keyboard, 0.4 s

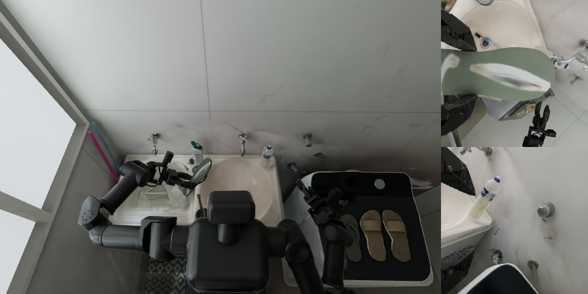R 429 1195 502, -12 45 88, 74 63 -23, 88. L -146 1189 496, 86 50 -1, 33 -58 -74, 70. Camera 1398, -1 86 52, 100 1 0

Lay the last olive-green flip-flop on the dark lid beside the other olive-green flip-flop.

R> a111 r38 s1 i8 q22 j7 x1 L> d95 r49 w4 k3 e4 l19 x40
